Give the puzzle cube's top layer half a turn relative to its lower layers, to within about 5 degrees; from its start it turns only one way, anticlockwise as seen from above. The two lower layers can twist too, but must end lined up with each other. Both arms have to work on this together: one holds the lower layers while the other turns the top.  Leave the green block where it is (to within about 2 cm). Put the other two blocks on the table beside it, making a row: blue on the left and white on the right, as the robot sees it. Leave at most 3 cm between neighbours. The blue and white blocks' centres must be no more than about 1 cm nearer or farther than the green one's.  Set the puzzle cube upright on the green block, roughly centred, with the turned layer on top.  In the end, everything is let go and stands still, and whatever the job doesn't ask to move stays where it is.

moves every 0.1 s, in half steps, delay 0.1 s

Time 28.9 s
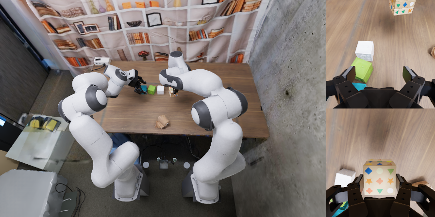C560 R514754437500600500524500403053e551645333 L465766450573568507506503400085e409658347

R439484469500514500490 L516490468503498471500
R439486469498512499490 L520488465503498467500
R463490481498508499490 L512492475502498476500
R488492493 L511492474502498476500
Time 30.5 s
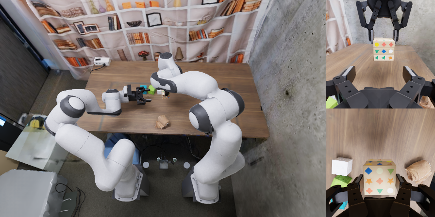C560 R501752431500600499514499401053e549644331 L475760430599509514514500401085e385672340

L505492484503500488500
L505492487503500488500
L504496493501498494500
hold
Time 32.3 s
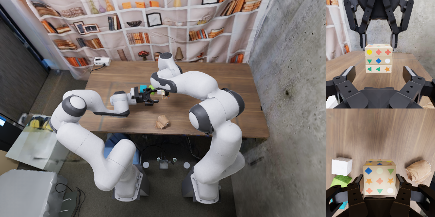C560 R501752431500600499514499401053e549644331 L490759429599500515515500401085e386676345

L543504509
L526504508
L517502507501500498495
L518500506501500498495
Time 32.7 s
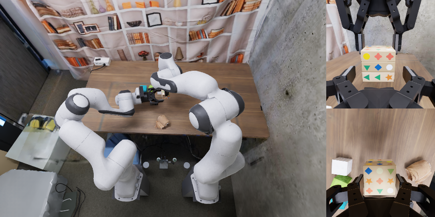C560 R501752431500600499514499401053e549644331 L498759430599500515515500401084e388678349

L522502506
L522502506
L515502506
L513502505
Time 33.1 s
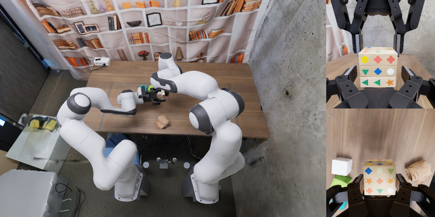C560 R501752431500600499514499401053e549644331 L501759431599500514514500401080e389679351

L515502506
L513502505
L509502505500500500460
L503502502500500500460
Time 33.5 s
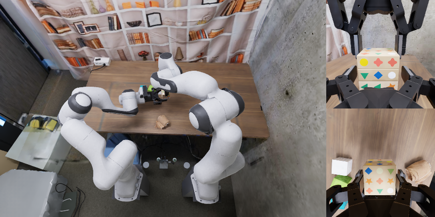C560 R501752431500600499514499401053e549644331 L504759431599500514514500401078e390680352

L502502501500500500460
L502502501500500500460
L502502501500500500460
L502502501500500500460
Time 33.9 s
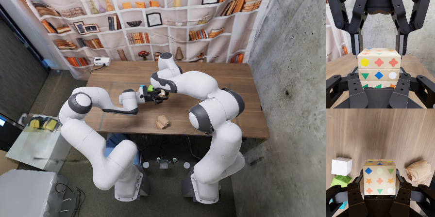C560 R501752431500600499514499401053e549644331 L504759431599500515515500401053e390680352

L502502501500500500460
R499498502502474501490 L502502501500500500460
R497498501502450501490
R498498499500424500490
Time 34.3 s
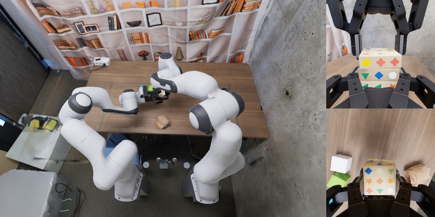C560 R501752431500600499528499404053e549644331 L504759431599500515515501401053e390680352

R498498499500404500490
R497498501500398500490
R497498501499400502490
R497498501499400502490
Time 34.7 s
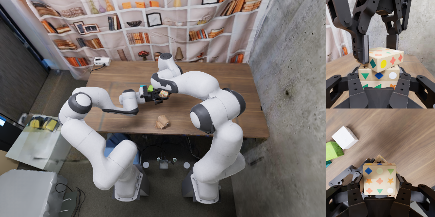C560 R502752431501600500584499445053e550644331 L504759431599500515515500401053e390680352

R497498501499400502490
R496498502500398500490
R496498502500398500490
R496498500500400500490
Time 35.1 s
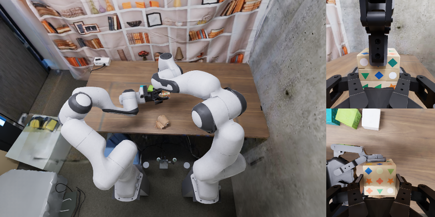C560 R502752431501600500598499519053e551644332 L504759431599500515515500401053e390680352

R496498500499400502490
R496498500499398502490
R496498500499398502490
R496496500499400502490
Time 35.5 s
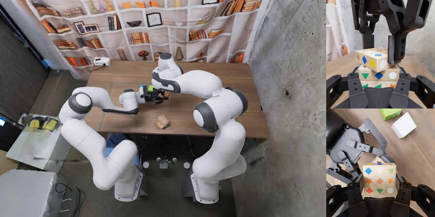C560 R502752431501600500557500583053e553644332 L504760431599500515515500401053e390680352

R496496500499400502490
R496496500499418502490
R496496500500438500490
R496496500500470500490
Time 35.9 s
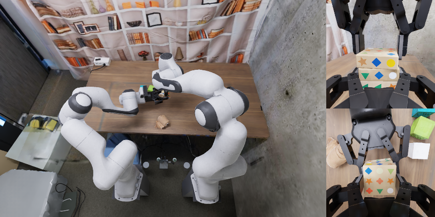C560 R502752431500600500493500600053e554644333 L504759431599500515515500401053e390680352

R496498500500494500490
R496498500
R496498500
R496498500
R496498500
R496498500
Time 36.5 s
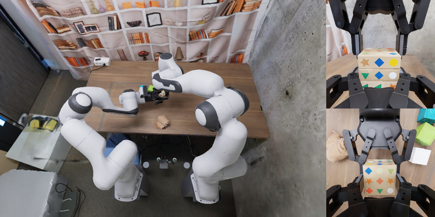C560 R502752431500600500485500599053e555644333 L504759431599500515515500401053e390680352

R496498500
R496498500
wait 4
L503502499500500500517
L503502499500500500517
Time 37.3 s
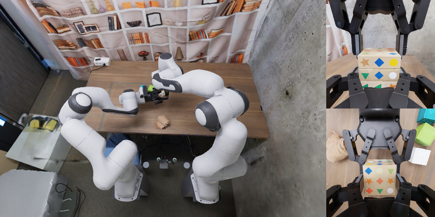C560 R501752431500600500485500599053e555644333 L504759431599500515515500401053e390680352

L503502499500500500517
R505500499 L500496500500500500511
R513506501 L495494504
R506502501 L497494501
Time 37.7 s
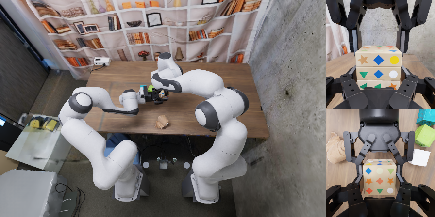C560 R501751431500600500486500599053e554644333 L504760431599500515515500401070e390680352

hold
hold
hold
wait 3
L470500496500500500515
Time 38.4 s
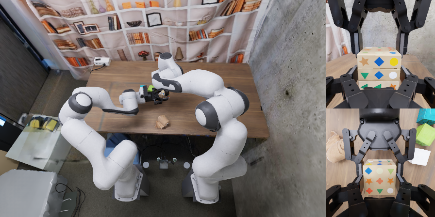C560 R501751431500600500485500599053e555644333 L504759431599500515515500401070e390680351

L441500491500500500515
L446500490501502498512
L450500487
L457504491
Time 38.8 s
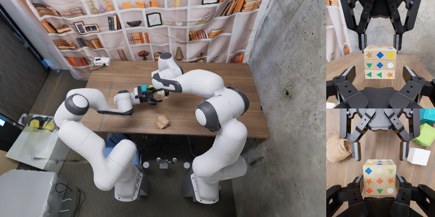C560 R501751431500600500485500599053e555644333 L494759430599500515515500401085e387678347

L442500492
L458498492
L474502492
L481502496
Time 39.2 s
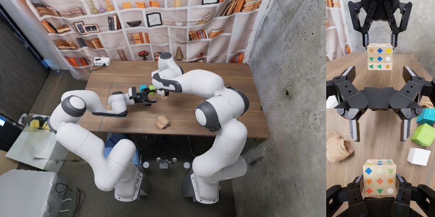C560 R501751431500600500485500599053e555644333 L485759429599499515515500401085e385676344

L471500497
L473500494
L482502494
L487502495
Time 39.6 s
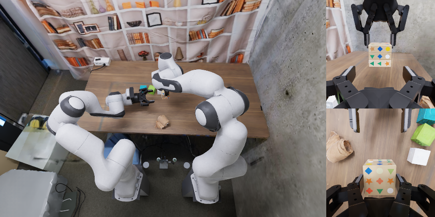C560 R501751431500600500485500599053e555644333 L481759428599500515515500401085e384675342

L486500496
L485500498
L486502496
L490502497
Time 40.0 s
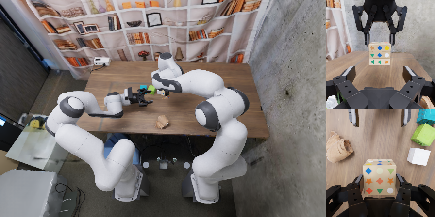C560 R501751431500600500485500599053e555644333 L478759428599500515515500401085e384674341

L497500498
hold
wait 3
R483506522500508500490
R462512545500518500490
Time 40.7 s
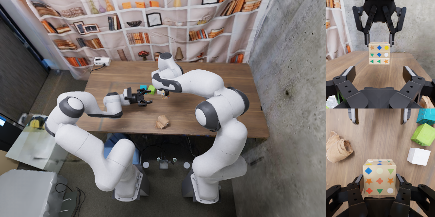C560 R501751431500600500487500599053e554645334 L477759427599500514514500401085e384674341

R465512544498514499490
R469512542498512499490
R468506546501518498490
R454512559501520498490
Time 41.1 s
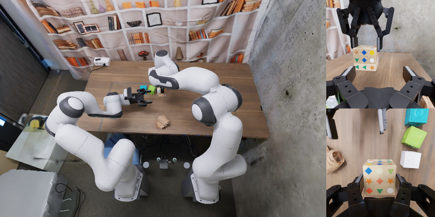C560 R494754440499600500498500600053e552651342 L477759427599500514514500401085e384674341

R469514538498512499490
R475508539498512499490
R471504546499518497490
R451512561499520497490
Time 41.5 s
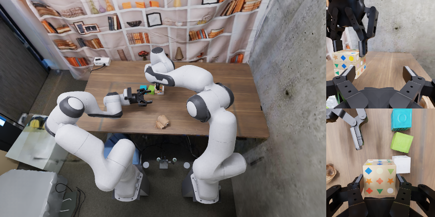C560 R487755448499600500509500600053e548658350 L477759427599500514514500401085e384674341

R466516543499514497490
R474512541500514500490
R469512545500518500490
R455524555498520499490
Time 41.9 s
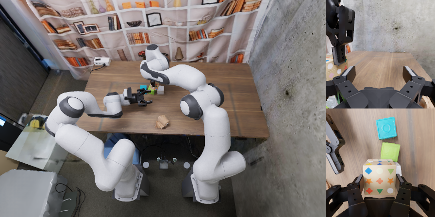C560 R480758457499600500521500598053e542669357 L477759427599500514514500401085e384674341

R469522538499514497490
R489522524501508498490
R497526512500506500490
R493540512498506499490
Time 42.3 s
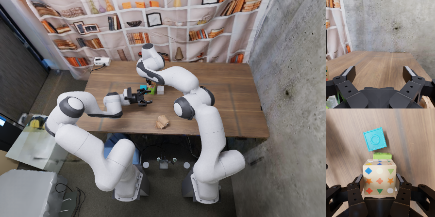C560 R474763464500600500530500595053e536681362 L477759427599500514514500401085e384674341

R489538515
R494518510
R500510504
R503514502
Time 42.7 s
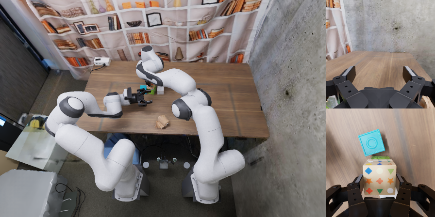C560 R472769466500600500532500595053e534687364 L477759427599500514514500401085e384674341

R503520502
R501520503
R502516501
R502514501
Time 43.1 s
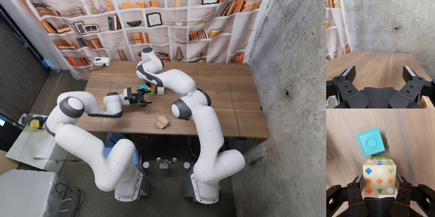C560 R473772466500600499532500595053e534689364 L477759427599500514514500401085e384674341

R502510501500502500532
R501506503500502500532
R502504501500502500532
R502504501500502500524
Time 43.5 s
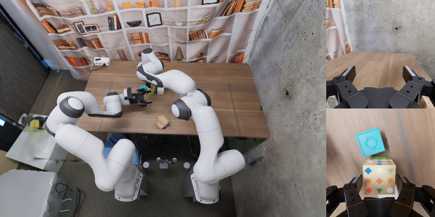C560 R473773466500600500532500595066e534689365 L477759427599500514514500401085e384674341

R502504501500500500514
R502502501500500500505
hold
hold
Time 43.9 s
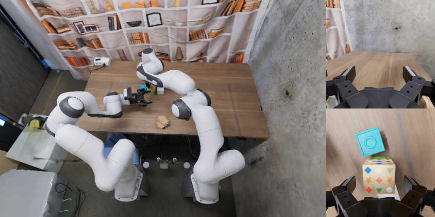C560 R473774466500600500533500595085e534688364 L477759427599500514514500401085e384674341

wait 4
R500466500
R500434500
R512400486
R523394472
R533408463
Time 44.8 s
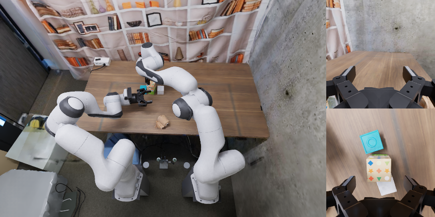C560 R474759465500600500533500594085e535683362 L477759427599500514514500401085e384674341

R535420460
R519462474
R506492490
R497510501
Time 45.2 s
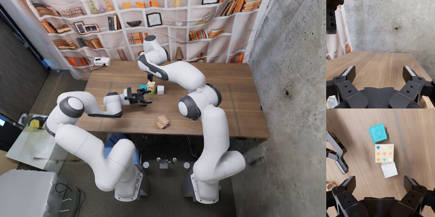C560 R479745459500600500533500594085e540669357 L477759427599500514514500401085e384674341

R499504502
R500494500
hold
hold
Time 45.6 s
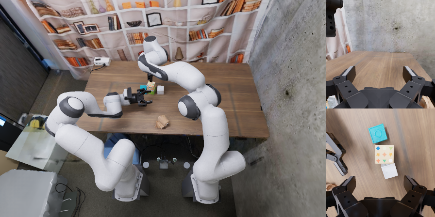C560 R479746460500600500533500595085e540670357 L477759427599500514514500401085e384674341

hold
hold
hold
hold
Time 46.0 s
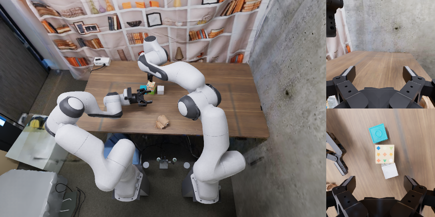C560 R479746460500600500533500595085e540670357 L477759427599500514514500401085e384674341

hold
hold
hold
hold
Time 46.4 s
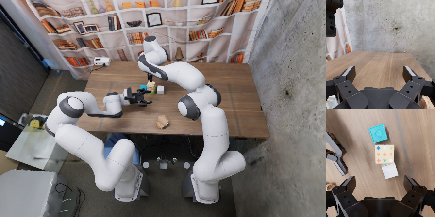C560 R479746460500600500533500595085e540670357 L477759427599500514514500401085e384674341

hold
hold
hold
hold
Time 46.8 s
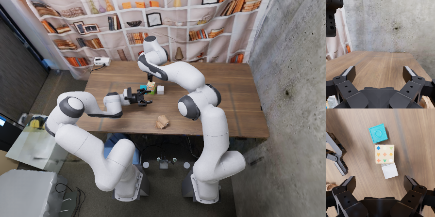C560 R479746460500600500533500595085e540670357 L477759427599500514514500401085e384674341

done
